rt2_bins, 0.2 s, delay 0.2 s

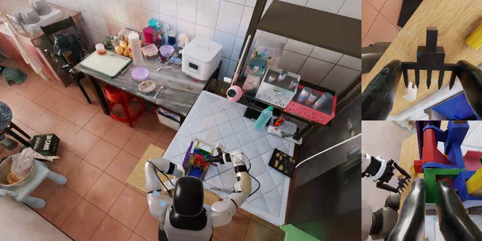R 312 -109 172, 1 89 -46, 77 -30 -57, 12. L 170 50 52, -3 -1 -100, 94 34 -3, 61. Camera -139 36 1199, 57 3 -82, 8 -100 2

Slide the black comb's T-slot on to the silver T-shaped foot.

0 131 124 135 128 128 128 186 130 128 131 110 141 146 190
